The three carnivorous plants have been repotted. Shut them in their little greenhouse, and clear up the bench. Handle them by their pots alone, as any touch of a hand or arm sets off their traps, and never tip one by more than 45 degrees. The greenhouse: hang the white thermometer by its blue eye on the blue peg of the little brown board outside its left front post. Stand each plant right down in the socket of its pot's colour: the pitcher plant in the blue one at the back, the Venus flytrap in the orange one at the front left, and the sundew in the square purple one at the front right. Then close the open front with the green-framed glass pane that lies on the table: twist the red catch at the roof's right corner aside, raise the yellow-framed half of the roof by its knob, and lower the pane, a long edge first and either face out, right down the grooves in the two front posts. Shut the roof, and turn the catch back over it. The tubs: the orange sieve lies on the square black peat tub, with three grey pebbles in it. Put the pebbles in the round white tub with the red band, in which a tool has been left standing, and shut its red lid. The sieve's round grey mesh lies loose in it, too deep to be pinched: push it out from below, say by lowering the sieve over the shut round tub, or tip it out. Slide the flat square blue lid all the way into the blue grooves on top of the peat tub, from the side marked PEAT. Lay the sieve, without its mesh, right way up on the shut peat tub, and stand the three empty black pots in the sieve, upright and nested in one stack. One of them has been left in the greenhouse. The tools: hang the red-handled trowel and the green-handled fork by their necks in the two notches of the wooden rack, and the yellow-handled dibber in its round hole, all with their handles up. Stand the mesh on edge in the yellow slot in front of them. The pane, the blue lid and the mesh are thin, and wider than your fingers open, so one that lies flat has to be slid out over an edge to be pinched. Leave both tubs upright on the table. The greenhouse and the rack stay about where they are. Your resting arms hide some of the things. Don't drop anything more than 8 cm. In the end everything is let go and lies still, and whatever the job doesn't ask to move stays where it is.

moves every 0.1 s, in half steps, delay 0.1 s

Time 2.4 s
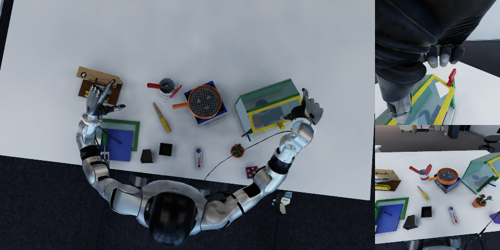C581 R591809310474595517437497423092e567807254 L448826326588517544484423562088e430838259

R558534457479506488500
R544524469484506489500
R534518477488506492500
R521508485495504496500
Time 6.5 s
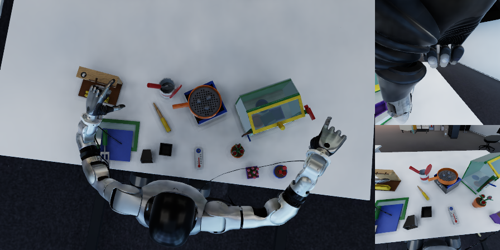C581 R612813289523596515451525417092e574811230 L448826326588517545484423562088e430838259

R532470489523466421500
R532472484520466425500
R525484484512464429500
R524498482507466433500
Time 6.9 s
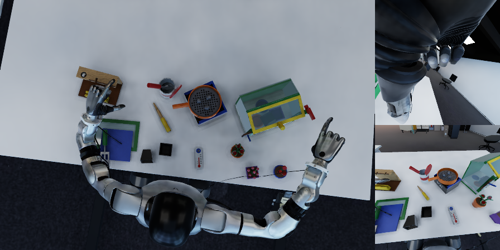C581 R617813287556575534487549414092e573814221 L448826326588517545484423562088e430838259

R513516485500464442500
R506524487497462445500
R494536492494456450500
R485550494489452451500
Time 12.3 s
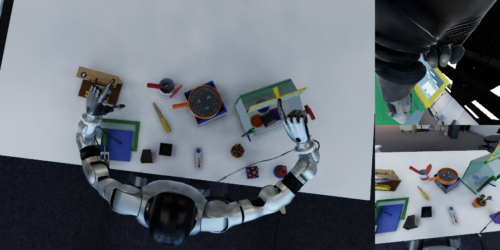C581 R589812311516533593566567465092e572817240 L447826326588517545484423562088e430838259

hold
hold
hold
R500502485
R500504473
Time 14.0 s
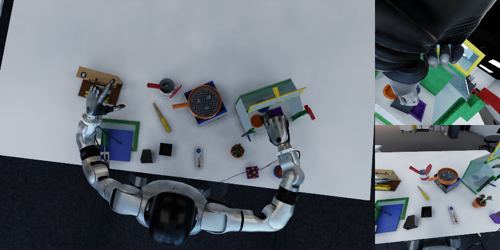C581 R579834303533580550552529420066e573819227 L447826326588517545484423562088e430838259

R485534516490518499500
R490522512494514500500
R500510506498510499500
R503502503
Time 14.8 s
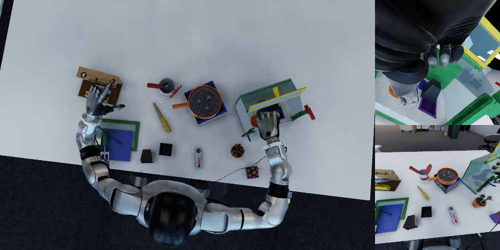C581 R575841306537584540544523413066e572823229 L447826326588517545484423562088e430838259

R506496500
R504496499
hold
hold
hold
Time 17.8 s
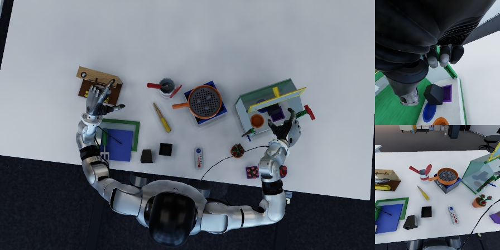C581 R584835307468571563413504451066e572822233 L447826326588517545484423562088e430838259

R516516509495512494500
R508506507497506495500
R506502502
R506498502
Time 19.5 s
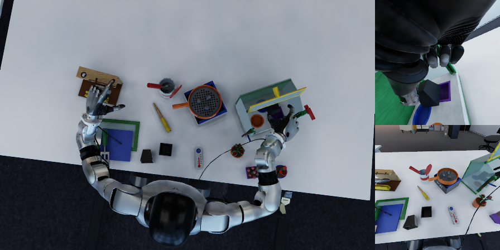C581 R584843313474574562410505456066e570826239 L447826326588517545484423562088e430838259

R492530521
R494530521
R492526519500498500500
R496522515
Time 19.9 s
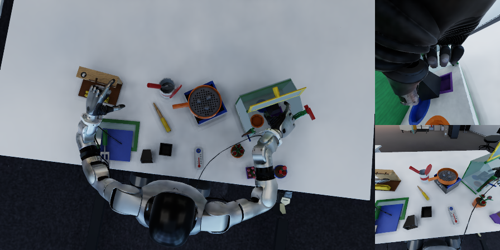C581 R583849316473574562411505456066e568829242 L447826326588517545484423562088e430838259

R497512510
R498504506
R499498502501498498460
R498498501502498501460
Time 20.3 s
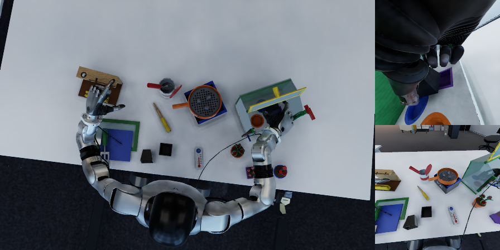C581 R583851318473574562411505455053e567830243 L447826326588517545484423562088e430838259

R498498501500498500464
R500498500500500500469
R500500500500500500469
R501500498500500500469
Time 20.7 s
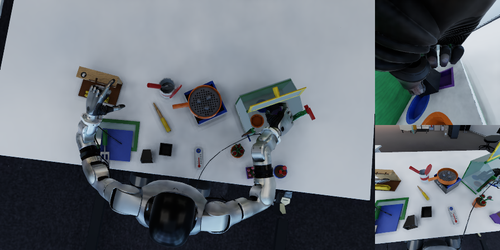C581 R582851318473574562411505455034e567830243 L447826326588517545484423562088e430838259

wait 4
R498480499
R500460500
R505464483
R513480464
R515492450
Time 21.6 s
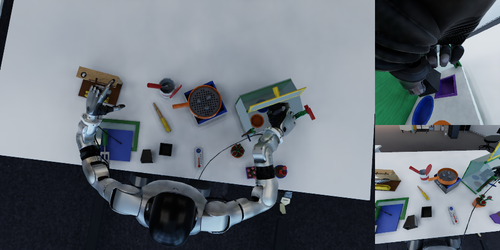C581 R584847316474574562411506455034e568827242 L447826326588517545484423562088e430838259

R518488445
R516484446
R513486450
R515482456
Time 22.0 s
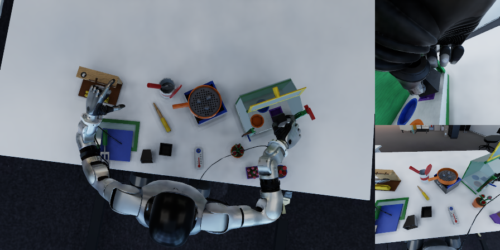C581 R587847305474575561411505455034e571826232 L447826326588517545484423562088e430838259

R514480460506498502490
R513482462
R513484464
R519486470488504492490
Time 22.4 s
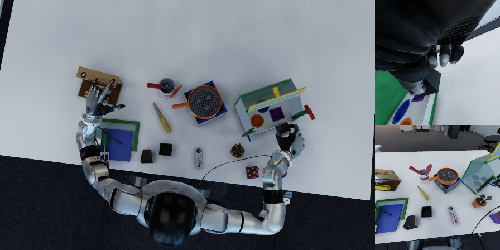C581 R590846297473575561411505455034e572823224 L447826326588517545484423562088e430838259

R526488476471508485490
R534500477452514480490
R536520469440518478490
R544528463436520477490
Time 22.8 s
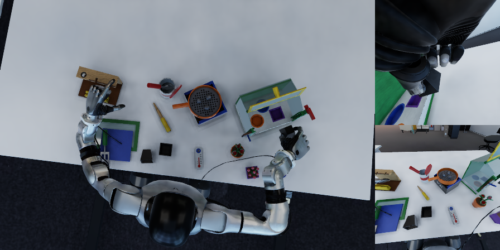C581 R593841295482585549411506456034e573817225 L447826326588517545484423562088e430838259

R545530461436520475490
R545534459436518477490
R546526463441516474490
R546526463437512473490
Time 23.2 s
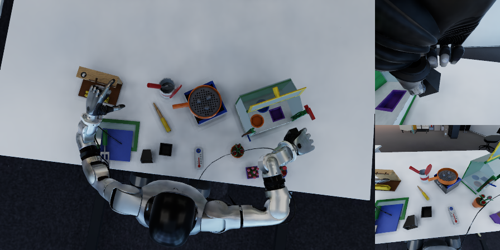C581 R598842292496598520409505460034e573810235 L447826326588517545484423562088e430838259

R545522467436508471490
R558518467427502464490
R563518468422498461490
R569518470418490459490
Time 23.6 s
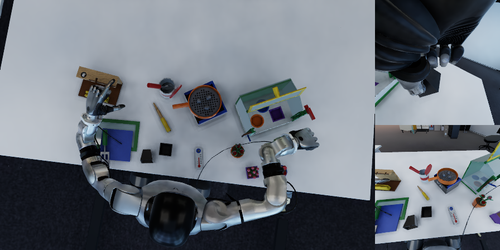C581 R604845289513598482409504459034e571808243 L447826326588517545484423562088e430838259

R574516467420488460490
R569516472427486466490
R564512473433488472490
R554512472442492477490
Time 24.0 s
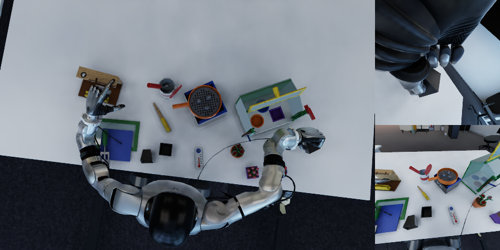C581 R613850286534576445415500448034e568810251 L447826326588517545484423562088e430838259

R543510473449494481490
R533512480467496486490
R525514486480498490490
R517516490492502491490
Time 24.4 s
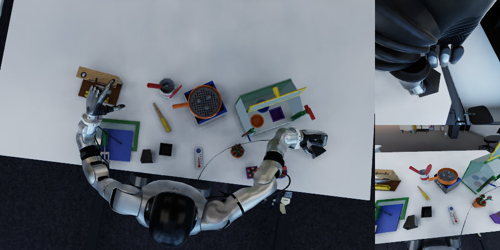C581 R618854283542556429418491444034e565816255 L447826326588517545484423562088e430838259

R512516493498504493490
R511512491500506494490
R510506493500504494490
R508504494
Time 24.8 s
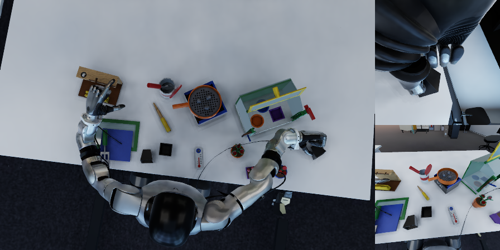C581 R620858282544553428418492444034e563820257 L447826326588517545484423562088e430838259

R506502495
R504502493499502498525
R502502492498502499525
R502502494498502499518
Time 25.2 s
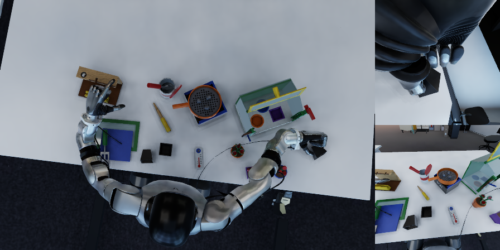C581 R620859282544554428418492444041e562821257 L447826326588517545484423562088e430838259

R506494493499504496505
R508492494499504496500
R503496497
hold
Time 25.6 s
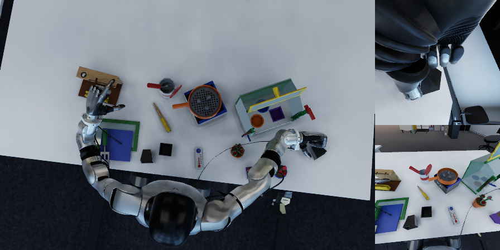C581 R620859282543553427417492445051e562822257 L447826326588517545484423562088e430838259

hold
hold
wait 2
R498486506
R495474509
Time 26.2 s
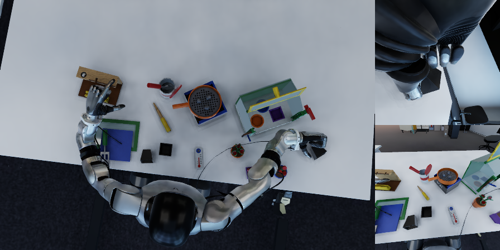C581 R620859282543553427417492445051e562821257 L447826326588517545484423562088e430838259

R492464514
R492462514
R492470514
R493478510
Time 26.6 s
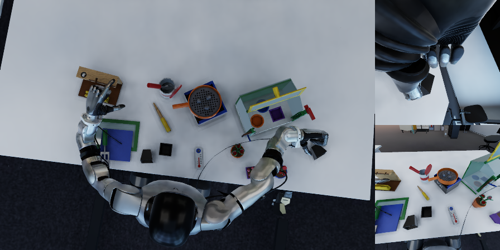C581 R619853283543553427416492446051e563817257 L447826326588517545484423562088e430838259

R496488507
R499494504
R499496502
R499496504
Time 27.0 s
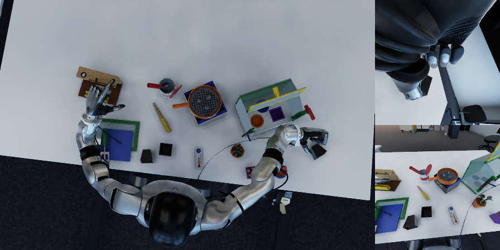C581 R619851284543553427416492446051e564815257 L447826326588517545484423562088e430838259

R498496506
R500494506
R501496504
hold
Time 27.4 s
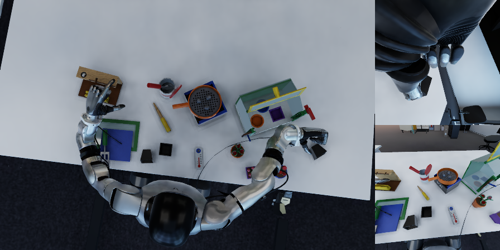C581 R619851284543553427417492445051e564815257 L447826326588517545484423562088e430838259

hold
Re506520487
Re507544477
R501494502e500560477
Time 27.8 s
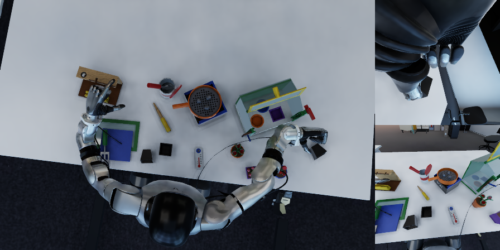C581 R618852285544552427417491444051e564817256 L447826326588517545484423562088e430838259

R506484502505502497500e487562488
R508490488e485552494
R511502468494510500500
R509518461489510503500
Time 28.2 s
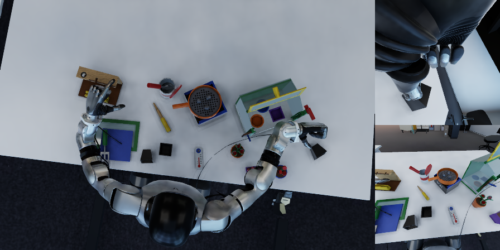C581 R618848288546557432418497442051e562824255 L447826326588517545484423562088e430838259

R500530473486504504500
R495528482486502504500
R495526482487502502500
R495528482487502502500
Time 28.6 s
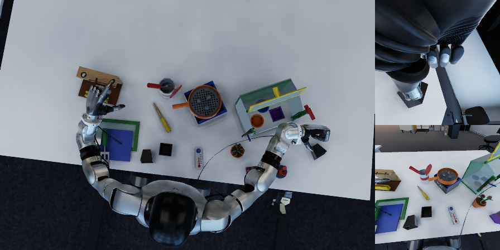C581 R619848286545556430417496444051e563825254 L447826326588517545484423562088e430838259

R500516487493502502500
R503502490
R505500491
R504500495
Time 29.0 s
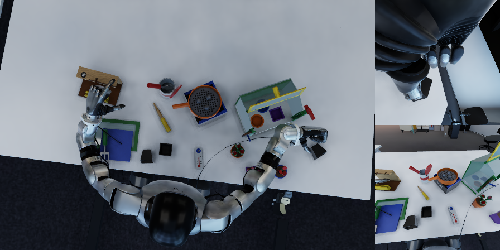C581 R618851285544553428417492444051e562827254 L447826326588517545484423562088e430838259

hold
hold
hold
R498490499510496503500
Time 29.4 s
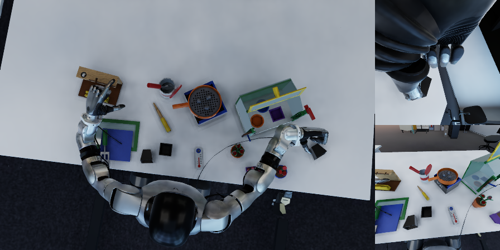C581 R619851284543553427417492445051e562827253 L447826326588517545484423562088e430838259

R498482501519492506500
R491466502541484516500
R489452501559478526500
R485444494572472533500e540492405
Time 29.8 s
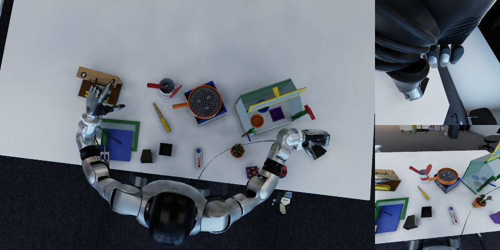C581 R619848283544564437420496441051e565829246 L447826326588517545484423562088e430838259

R478442498578468539500e531488407
R475452486576466545506
R476452483578464548506
R477460466573464550506
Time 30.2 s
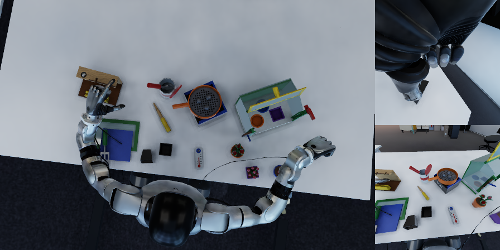C581 R617842278532591474430505429053e570828230 L447826326588517545484423562088e430838259

R477456458572464552505
R473468444566464559506
R467486434561464563505
R461504428551468567505
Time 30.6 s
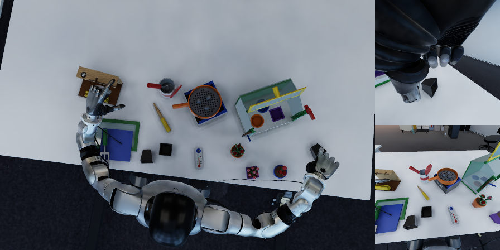C581 R613839269500599512442510419059e570829218 L447826326588517545484423562088e430838259

R452516428544472571500
R448522443532476568500
R444524455524480561500
R445520476517486551500
